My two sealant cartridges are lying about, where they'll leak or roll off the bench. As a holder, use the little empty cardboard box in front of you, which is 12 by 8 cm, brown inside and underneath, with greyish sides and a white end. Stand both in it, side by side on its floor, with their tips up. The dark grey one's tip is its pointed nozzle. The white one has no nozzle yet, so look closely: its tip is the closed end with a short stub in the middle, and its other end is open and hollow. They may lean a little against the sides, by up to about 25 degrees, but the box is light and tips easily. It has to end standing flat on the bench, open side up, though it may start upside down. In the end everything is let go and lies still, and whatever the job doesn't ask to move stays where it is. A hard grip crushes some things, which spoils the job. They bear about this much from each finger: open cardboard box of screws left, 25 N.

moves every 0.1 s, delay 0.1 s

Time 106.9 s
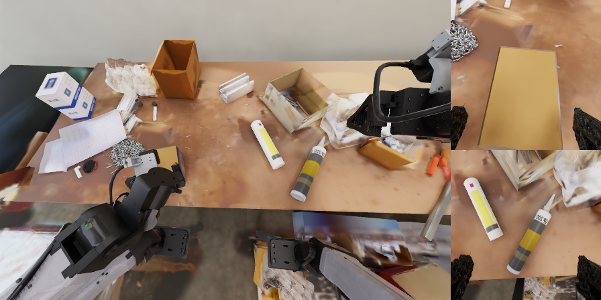C565 R575567292503589545599502489094 L449613287479565573596501527094

L505504496496505499500
L505503497497505499500
L505503497497505499500
L504502498497504499500
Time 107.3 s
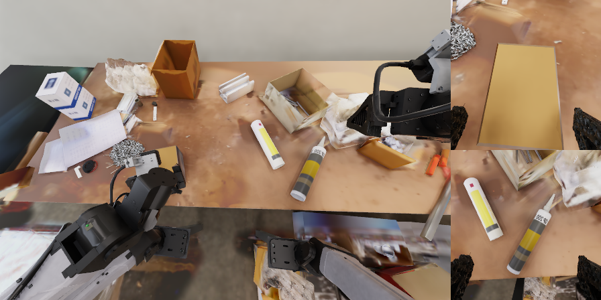C565 R575567292503589545599502489094 L450613287481566573597501524094

L503501498498503499500
hold
hold
hold
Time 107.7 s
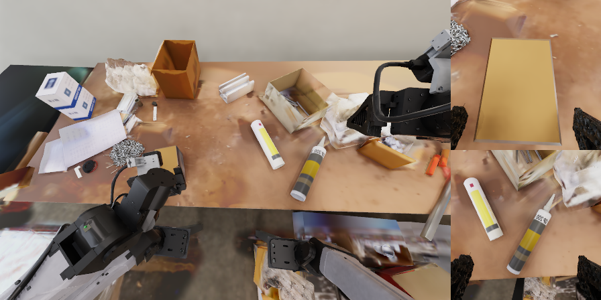C565 R575567292503589545599502489094 L450614286483568572598501521094

L500498501
L499498501
L499498501
L500498501
hold
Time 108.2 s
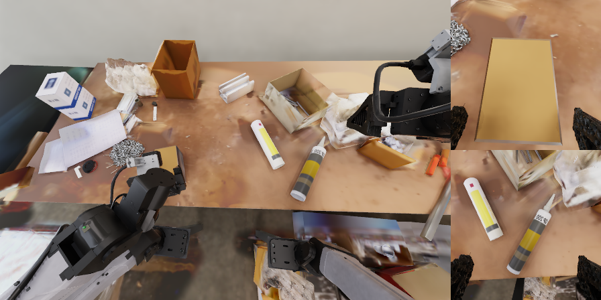C565 R575567292503589545599502489094 L450614286483568572598501522094

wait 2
L499508503
L498517505
L498525506
L501524508
L504519509503502498500
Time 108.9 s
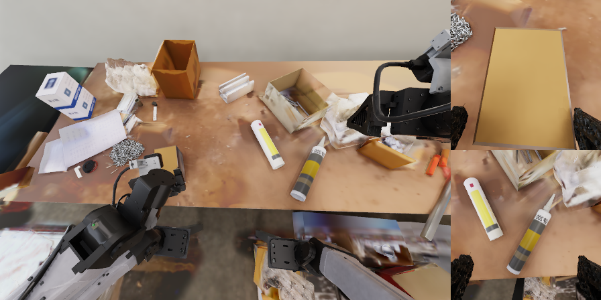C565 R575567292503589545599502489094 L448621286481569570597504523094

L506510509504502497500
L506508509504502497500
L505508509503502497500
L504510508502501498500
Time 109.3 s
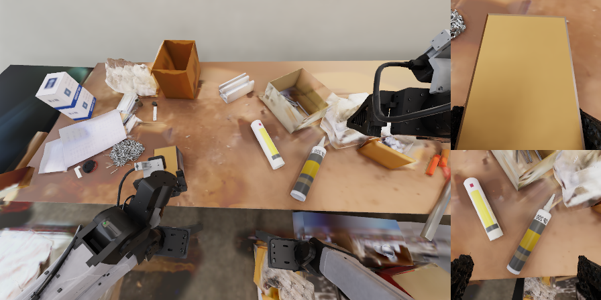C565 R575567292503589545599502489094 L448624287482568571597503522094

L504510507
L505509507502501498500
L504509507503501498500
L504508507503501498500
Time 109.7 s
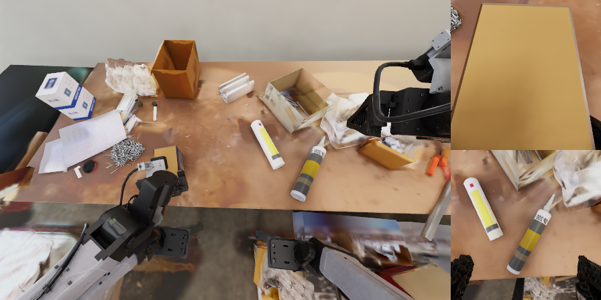C565 R575567292503589545599502489094 L448627288482569570598503522094

L504505506503501498500
L504502506503501498500
L504500505503501498495
L503501504502500498495
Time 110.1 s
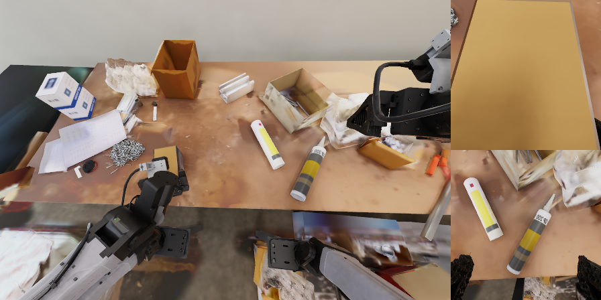C565 R575567292503589545599502489094 L449628288483568571598503521093

L503502504502500498495
L503502504502500498495
L502501503501500499495
L501500502501500499495
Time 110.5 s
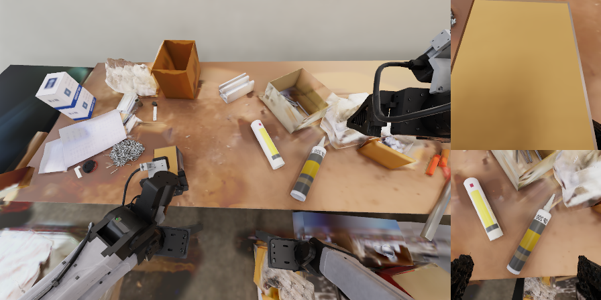C565 R575567292503589545599502489094 L449629289483568572598502521086

L501499502501500499495
L501500501501500499495
L501500500500500500495
L500500500500500500495
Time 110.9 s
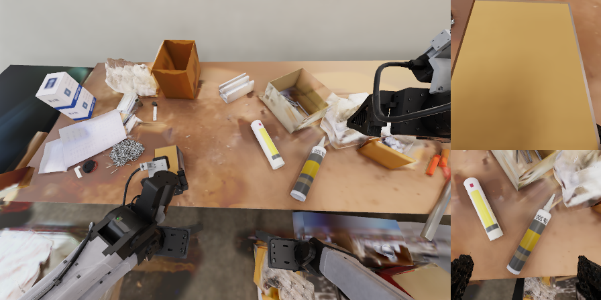C565 R575567292503589545599502489094 L449629289484567572598501521083

L500500500500500500508
hold
hold
hold
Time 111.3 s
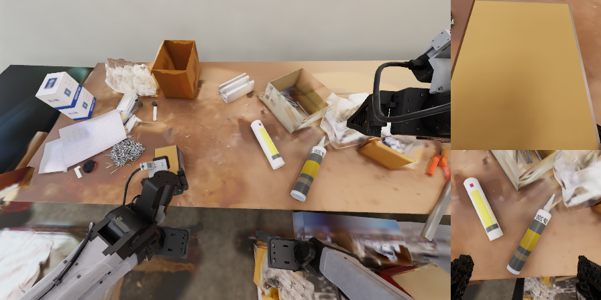C565 R575567292503589545599502489094 L449629289484567572598501521083

hold
L502490501497499499500
L503479502494497498500
L508472504488493496500
L510468506483489494500
L509476504478486493500
L507484499475485492500
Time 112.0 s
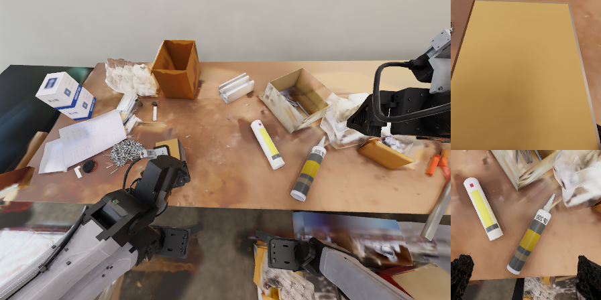C565 R575567292503589545599502489094 L454619294483577562596500527083

L506488496474484491500
L506488494474485490500
L507488494474485490500
L507489492473485489500
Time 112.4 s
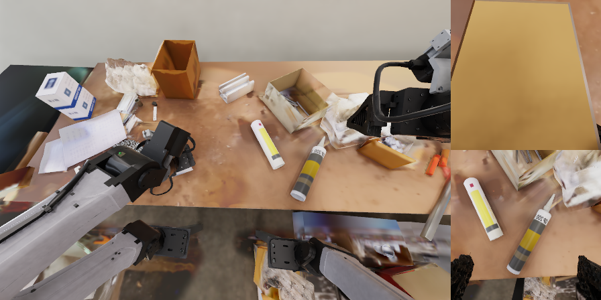C565 R575567292503589545599502489094 L458616298483590541592499540083

L507491491473485489500
L507491490472485488500
L507492489472485487500
L507492488472485486500
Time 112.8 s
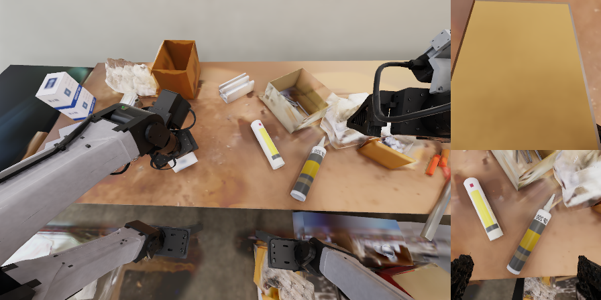C565 R575567292503589545599502489094 L461613303491598520585497552083

L508492487472486485500
L509492486472486484500
L510492486472486483500
L511492485472486483500
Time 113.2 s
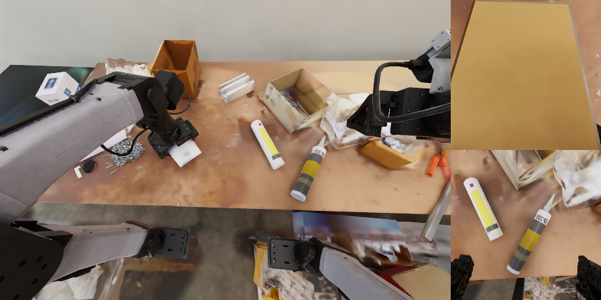C565 R575567292503589545599502489094 L463613307504600500578496563083

L511493485472486482500
L512493484473486481500
L512495484473486480500
L513495485473486479500
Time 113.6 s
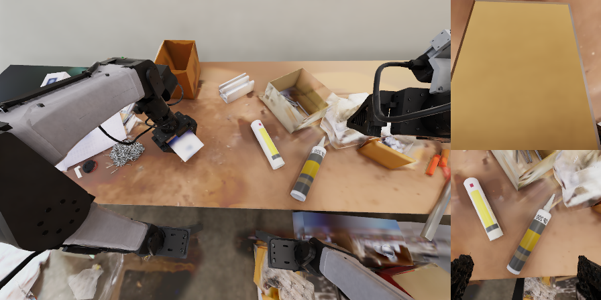C565 R575567292503589545599502489094 L465614310522596485569496572083

L514496486474486478500
L515497487474486477500
L513494485479489482500
L514496486480491482500
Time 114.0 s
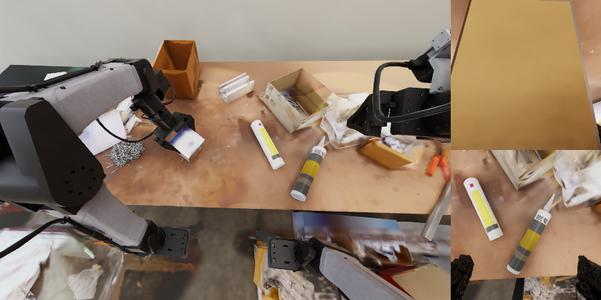C565 R575567292503589545599502489094 L466616311541588475558496581083

L515498487482492483500
L514498487483493485500
L513501487485496488500
L511503488487497491500
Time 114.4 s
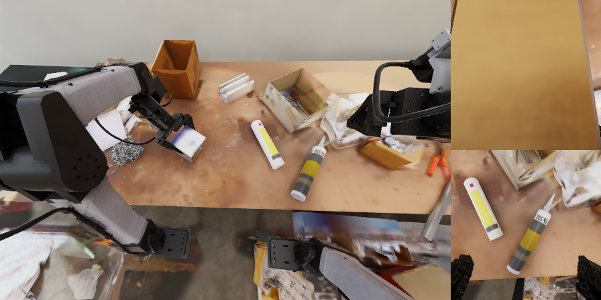C565 R575567292503589545599502489094 L467616311551581472552497585084

L509506488488499493500
L509508488489499494500
L508508488490500495500
L507508488490500495500
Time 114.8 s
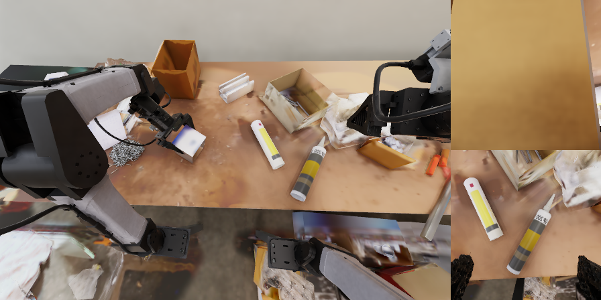C565 R575567292503589545599502489094 L468617311554579471551497586084

L507508488490500495500
L507508488490500496500
L507508488490500496500
L507508488490500496500
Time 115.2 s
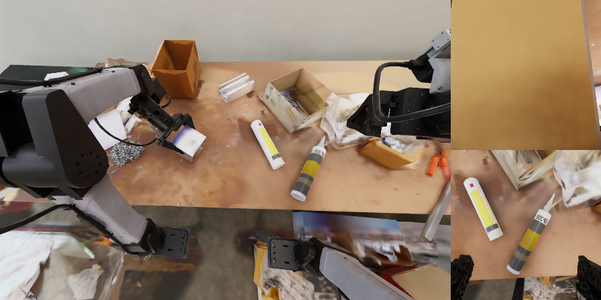C565 R575567292503589545599502489094 L468617311555579471550497586084

L507508488490500496500
L507507487490500496500
L507507487490500496500
L507508487490500496500
L507508488490500496500
L507507488490501496500
L507507488490501496500
L502506493491500497500
L497505499491500497500
L493505503492501498500
L491504506493501499500
L489505507496502500500
L487506507498502501500
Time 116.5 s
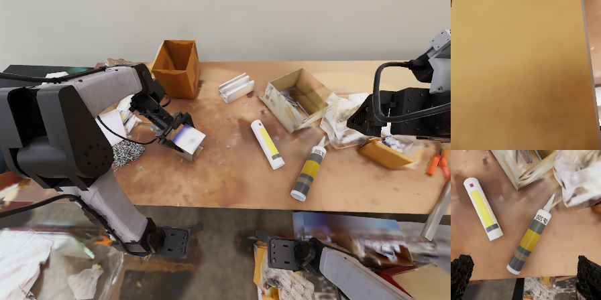C565 R575567292503589545599502489094 L466617314556576468549500587084

L490505503498503501500
L493505501498503501500
L495504499498503501514
L495504499498503501511
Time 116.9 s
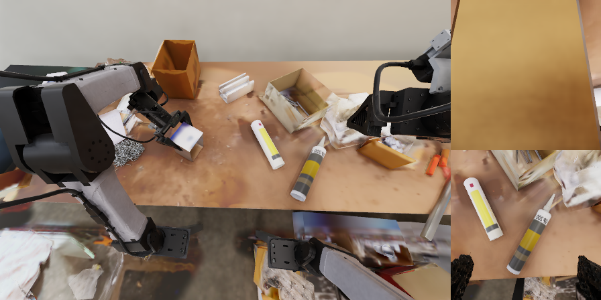C565 R575567292503589545599502489094 L465618315556577469549500587087

L496502497497502501507
L497499494495502500500
L498497492494501500500
L499496491494500500500
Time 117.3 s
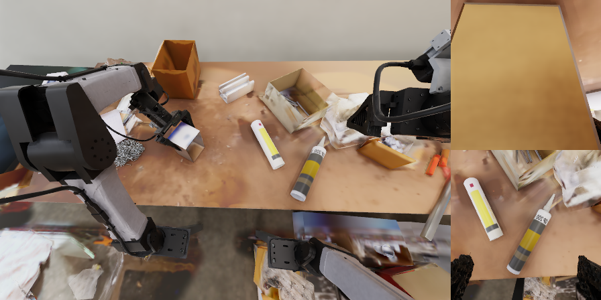C565 R575567292503589545599502489094 L464620317554578470551498586093

L500485489497500507500
L501474489501499513500
L501465492506499519500
L503455494511498522500
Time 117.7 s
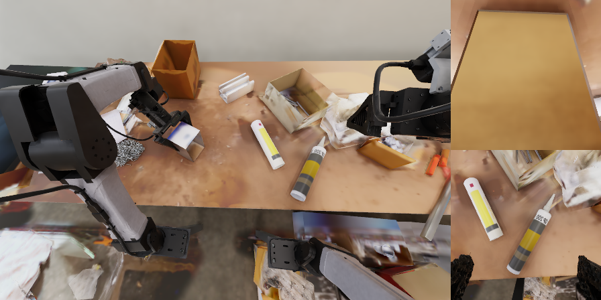C565 R575567292503589545599502489094 L463619316547582469552503586093

L504455495513498524500
L501461494513497525500
L498473494512496525500
L497480496512495525500
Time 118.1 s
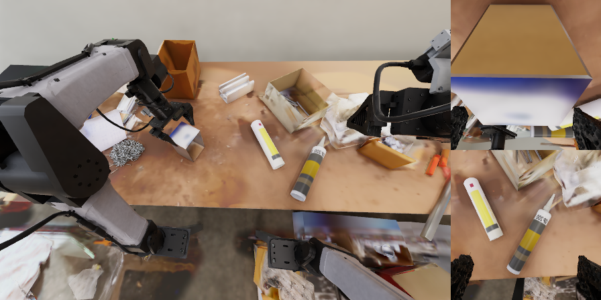C565 R575567292503589545599502489094 L465608315528594480554502584093

L496483498513495525500
L496485500515495525500
L495487502517495525500
L495489503519495525500
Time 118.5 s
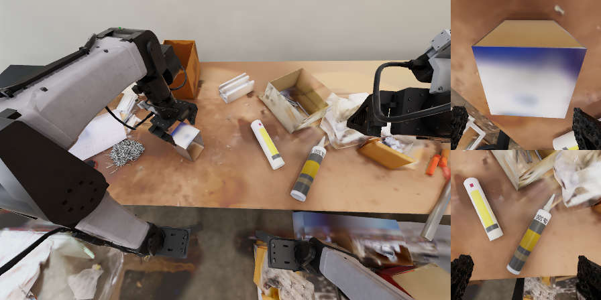C565 R575567292503589545599502489094 L465604313505599489554507584093

L495490506520495525500
L495490508521495525500
L495489509522495524500
L494489509523495524500
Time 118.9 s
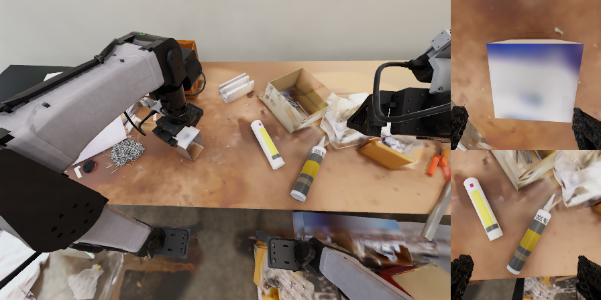C565 R575567292503589545599502489094 L466604312481598500554510584093

L494488509524495524500
L494488509524496523500
L494489510524496523500
L494491509524496522500
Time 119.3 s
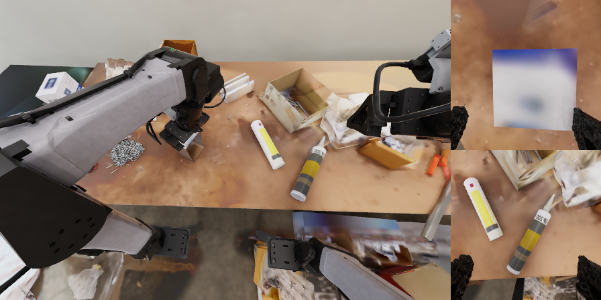C565 R575567292503589545599502489094 L466604312459590514553511584093

L495494509523496519500
L495498509520497515500
L496499509517497511500
L497501509515497509500
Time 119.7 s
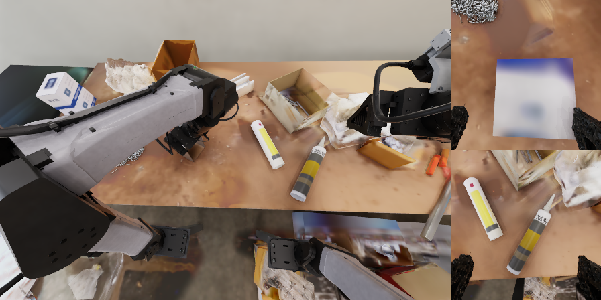C565 R575567292503589545599502489094 L465604312445580524551509586093

L499503508514498508500
L501505507512499507500
L501504506510499505500
L501501506509499504500
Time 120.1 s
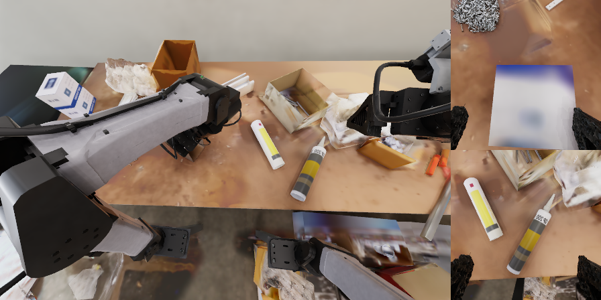C565 R575567292503589545599502489094 L464605313441576528550507586093

L501499505508499503500
L501500504508499502500
L502500504507499502500
L501500503506500501500
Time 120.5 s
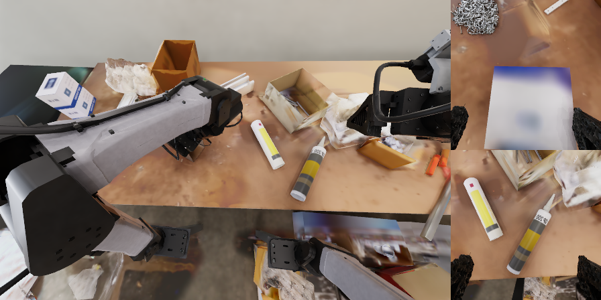C565 R575567292503589545599502489094 L464605313439573530549505587093

L501499503504500501500
L500499502
L500498501
hold
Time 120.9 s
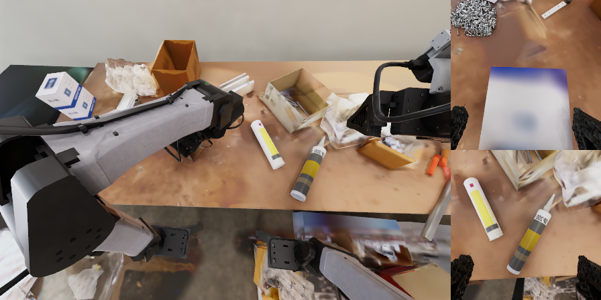C565 R575567292503589545599502489094 L464605314438572533549502587093

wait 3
L501502502500501499500
L501506505500503499500
L501515505
L500520504
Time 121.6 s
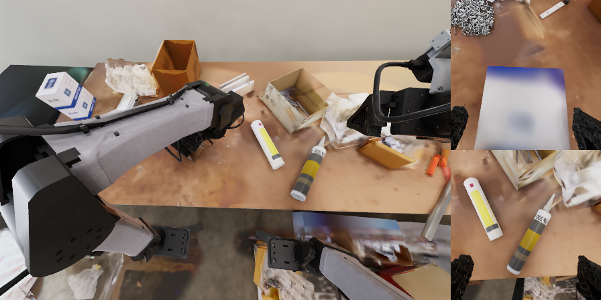C565 R575567292503589545599502489094 L465607315439572534550501587093

L500520504
L500518504
L500517504
L500516503
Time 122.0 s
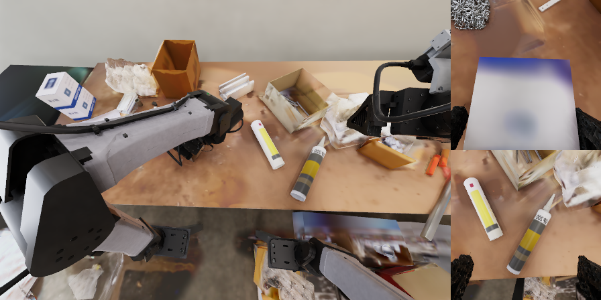C565 R575567292503589545599502489094 L465612315440572535550499586093

L499515503
L499514503
L498514502
L498514502498501502500
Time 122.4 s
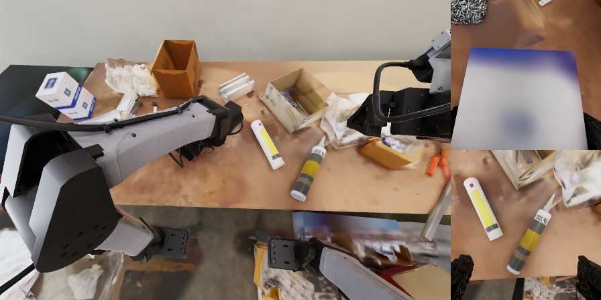C565 R575567292503589545599502489094 L465615315441572536550499586093

L498512502497501502500
L498508502497501502500
L498505502
L498504501498501501495
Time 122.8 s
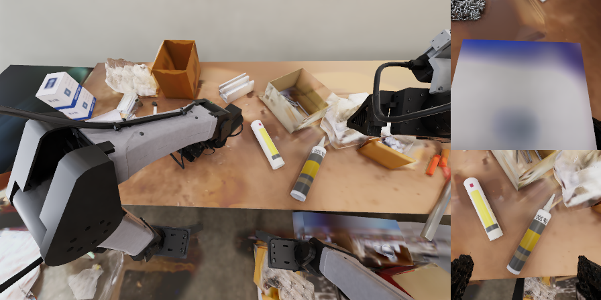C565 R575567292503589545599502489094 L465617315440572535550500586093

L498504501498501501495
L498504501498501501495
L498504500498501501495
L498503500498501501495
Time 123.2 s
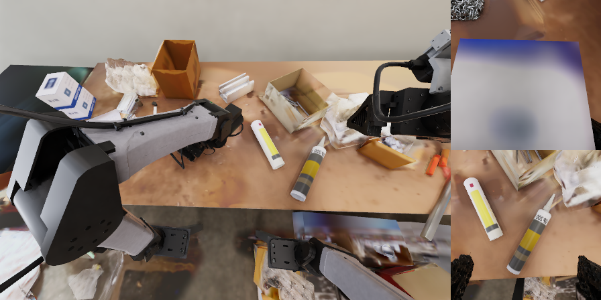C565 R575567292503589545599502489094 L466618316440572535551500586087

L499502500499501501495
L499501500499500500495
L499500500500500500495
L499500500500499500495
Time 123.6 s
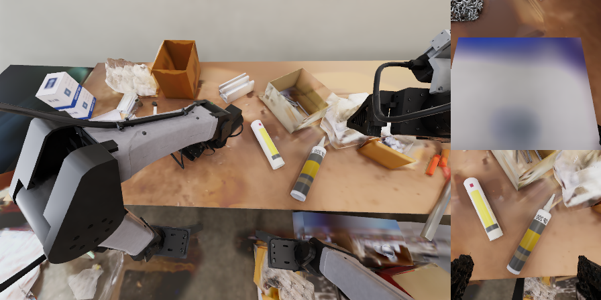C565 R575567292503589545599502489094 L466618315440572535552501585083

L499500500500499500495
L499500500500499500508
hold
hold
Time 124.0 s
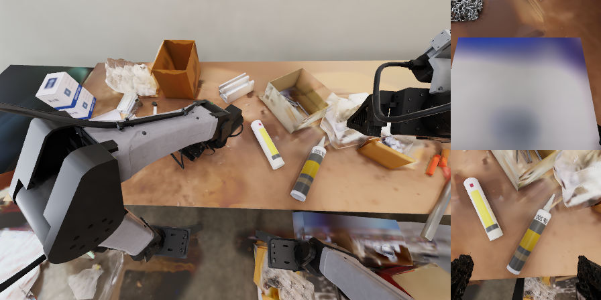C565 R575567292503589545599502489094 L466618315440572535552501585083

hold
L500490500498499497500
L500481500497499495500
L501475501493499488500
L504471499490499482500
L505473496487500478500
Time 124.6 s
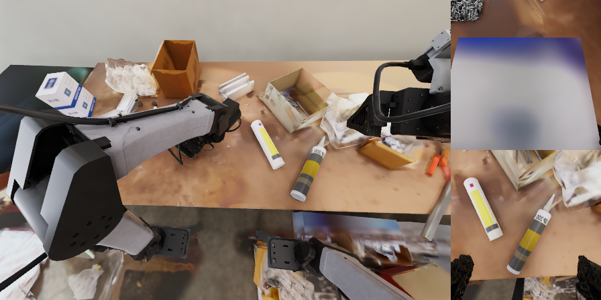C565 R575567292503589545599502489094 L465615318444577531549501587083

L506474493486500475500
L508476491486501473500
L511478490486502472500
L513480489486502471500
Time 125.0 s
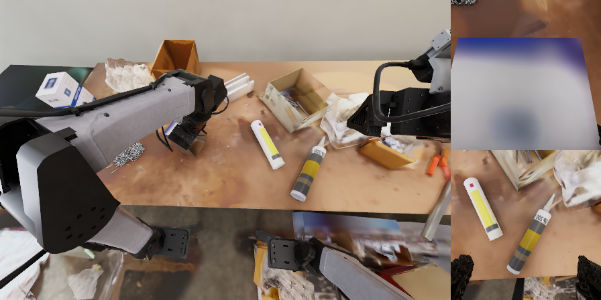C565 R575567292503589545599502489094 L463613319460590517545503589083

L514480490487503470500
L515482490487502470500
L516484490487502469500
L518488490487503469500
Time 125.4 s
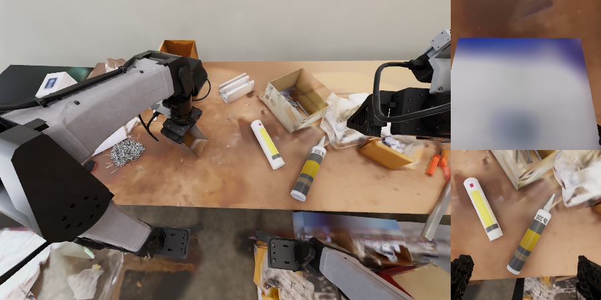C565 R575567292503589545599502489094 L463610320482598505543503590083

L520492490487503469500
R502515501496504501486 L521496490487503470500
R504530503491507503486 L521496491488503472500
R505536504489509503492 L521493492490503475500
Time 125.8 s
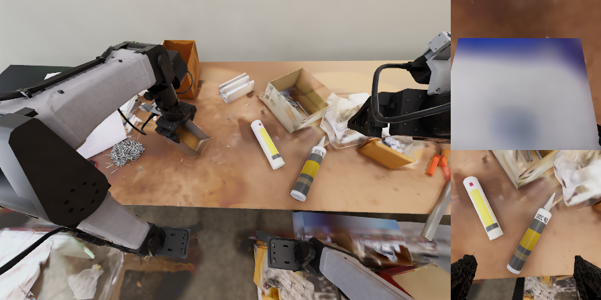C565 R574570291502591541599503488081 L463612319505600493543504590083

R507538507489511503500 L521492493491502475500
R508540509489512503500 L521492494491502474500
R507537509490512502500 L520492494492501476500
R507539510489512502500 L519492494492501475500
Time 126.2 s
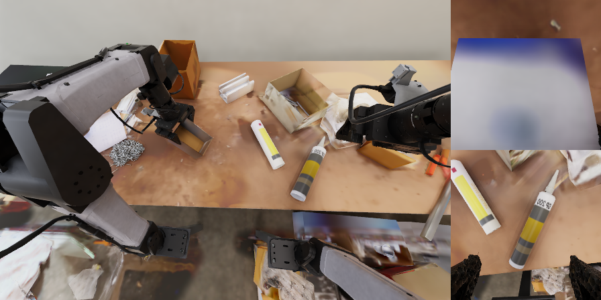C565 R576583292501596528597506477081 L464614319521597485543505590083

R507541510489513502500 L520491494492501474500
R507539508490512502500 L520490495493500475500
R507541507489512502500 L520491495492500474500
R507541507488512502500 L521491495492500473500
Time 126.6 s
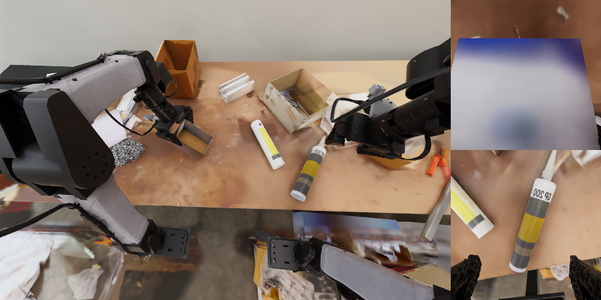C565 R577595293499599516594506466081 L464617319536591478542505590083

R507539506488511502500 L521490495493500475500
R507542505487512502500 L521491495493499475500
R507543504487513502500 L521490495493499475500
R507540503488512502500 L520490495493498476500
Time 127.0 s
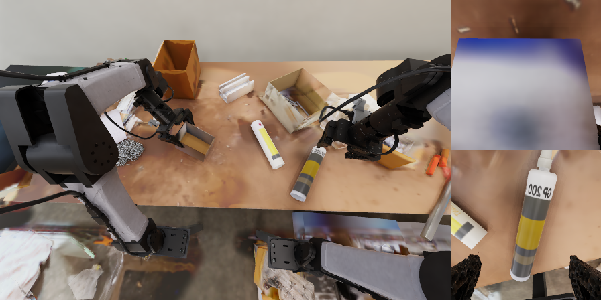C565 R579607295496600504590506457081 L466620318550582472543505590083

R507541502487513502500 L518492495494498480500
R507539501487512502500 L517492496496498484500
R507537499487512502500 L517492496497498486500
R506529498489510501500 L516492495497498487500
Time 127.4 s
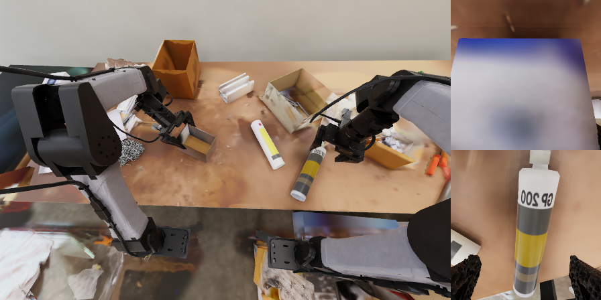C565 R580619297492599494585503447081 L467623318557576469543504590083

R504517497493507500500 L514499495497498489500
R503508497496504500500 L513502497498498490500
R503504496496503499500 L513503499499498490500
R502503495496502500500 L513503502500498490500
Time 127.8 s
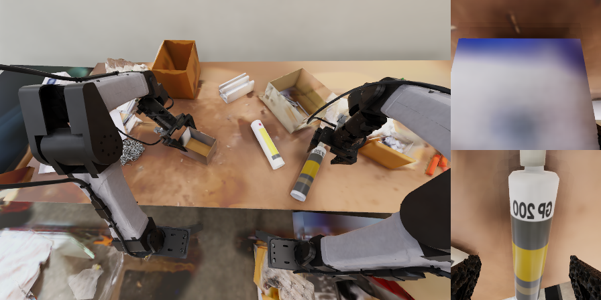C565 R581622298491599491583502444081 L467626316558575467544506590083

R502503495496502500500 L513501503501497491500
R502503495496502500500 L512502502501497492500
R502503495496502500500 L512501502501498492500
R501502495497501500500 L511502503500498493500
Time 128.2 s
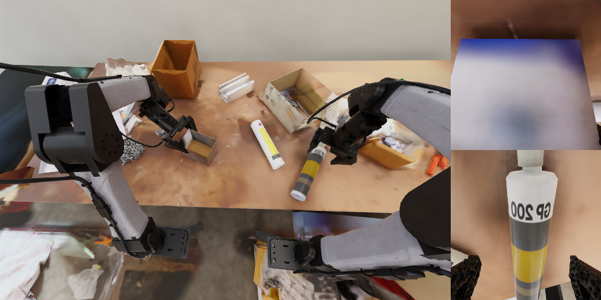C565 R581623298491599490582502443081 L468628316559573467543505590083

R501500496 L511502503500498493500
R500498496 L511504503500498493500
R499498497 L511503503500498493500
R499498497 L510503503500498493500
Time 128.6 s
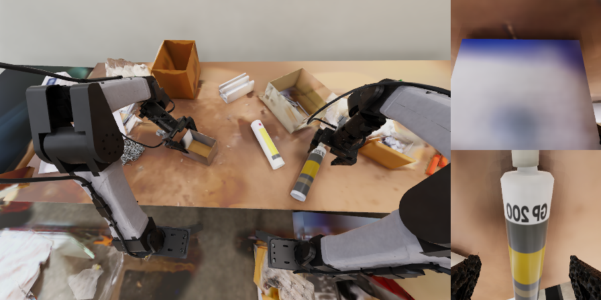C565 R581624297491599489582501442081 L468628316560573467543505590083

R499498498 L510503503500498493500
R499499499 L510503503500498494500
L510503502500499494500
L510503502501499494500
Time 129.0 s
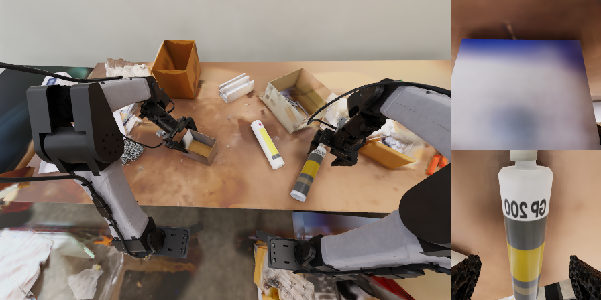C565 R581624297491599488582500442081 L468628316561572467543505590083

L509503502501499494500
L507503502501499496500
L504503502
L503503502
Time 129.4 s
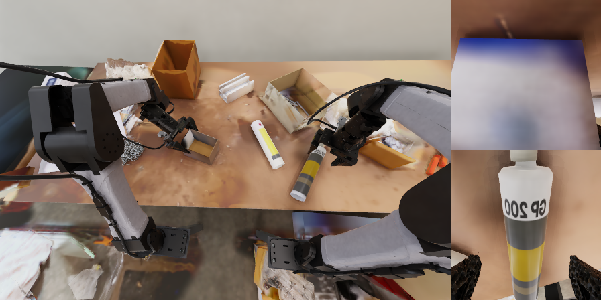C565 R581623297491599488582500442081 L469628317565569468541503591083

L502502502
L501502501
L501502501
L500502501
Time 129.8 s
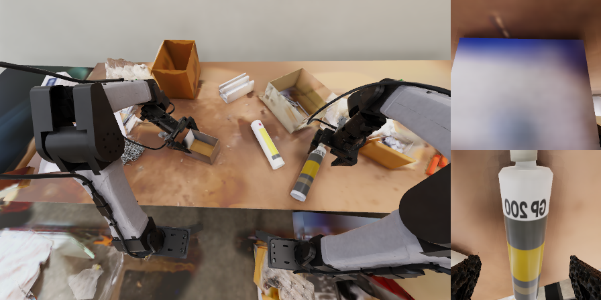C565 R581623297491599488582500442081 L470628317566569469541503591083

hold
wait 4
L500501501500501501514
L500501501500501501511
L500497499499500500507
